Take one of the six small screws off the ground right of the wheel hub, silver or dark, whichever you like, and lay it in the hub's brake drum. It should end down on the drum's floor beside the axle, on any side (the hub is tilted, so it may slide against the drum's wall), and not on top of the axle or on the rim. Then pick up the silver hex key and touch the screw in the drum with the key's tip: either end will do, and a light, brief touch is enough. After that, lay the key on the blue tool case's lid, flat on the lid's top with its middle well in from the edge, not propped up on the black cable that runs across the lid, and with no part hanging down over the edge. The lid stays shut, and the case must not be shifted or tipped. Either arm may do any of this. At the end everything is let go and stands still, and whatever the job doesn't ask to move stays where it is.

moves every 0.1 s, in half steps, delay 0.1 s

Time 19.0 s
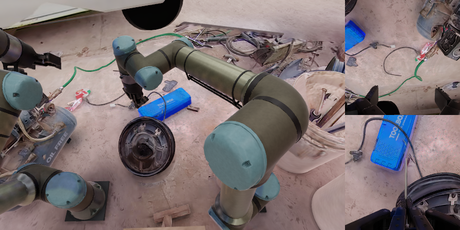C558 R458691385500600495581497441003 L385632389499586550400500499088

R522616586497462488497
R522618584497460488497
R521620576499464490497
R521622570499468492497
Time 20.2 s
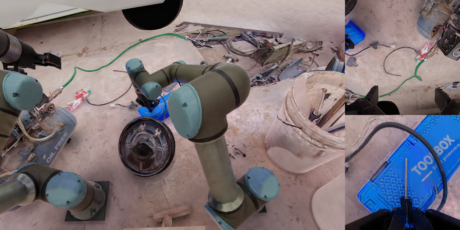C558 R465735408513599495595486473003 L385632389499586550400500499088

hold
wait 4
R500498500500500500517
R500498500500500500517
R500498500500500500517
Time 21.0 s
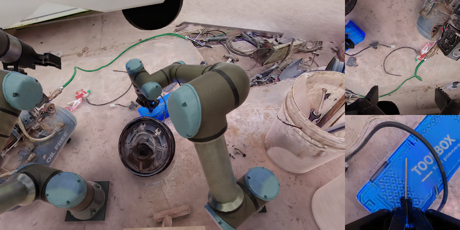C558 R465736408513599494595486473009 L385632389499586550400500499088

R500498500500500500506
R498478502
R496458504
R491424509
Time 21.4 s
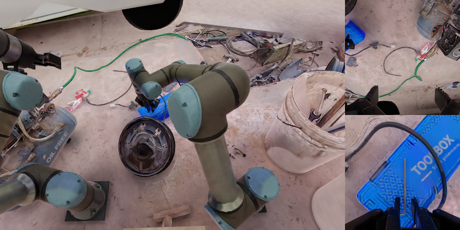C558 R465732408513599494595486474020 L385632389499586550400500499088

R489406509
R489406509
R489422507
R494458504
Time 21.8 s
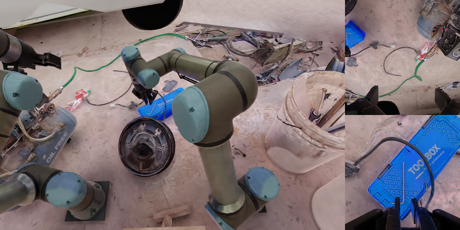C558 R464719410513599494595486473020 L385632389499586550400500499088

R496480500
hold
hold
hold
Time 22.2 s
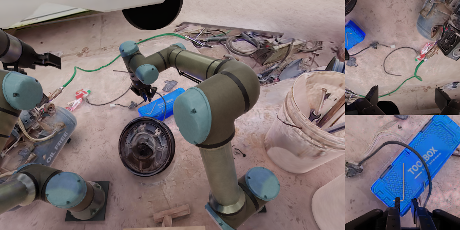C558 R463715410513599494595486473020 L385632389499586550400500499088

hold
hold
hold
hold
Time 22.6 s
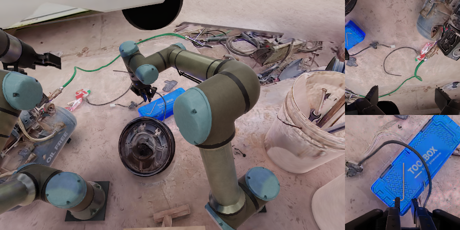C558 R463715410513599494595486473020 L385632389499586550400500499088

hold
hold
hold
hold
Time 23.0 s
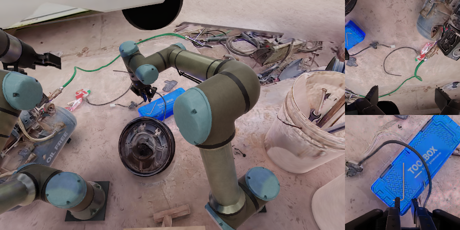C558 R463715410513599494595486473020 L385632389499586550400500499088

hold
hold
hold
hold
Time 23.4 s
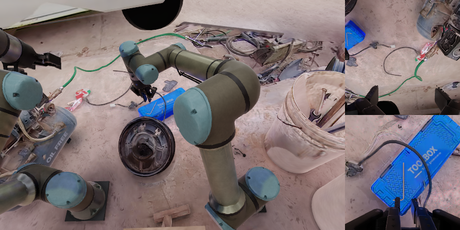C558 R463715410513599494595486473020 L385632389499586550400500499088

done
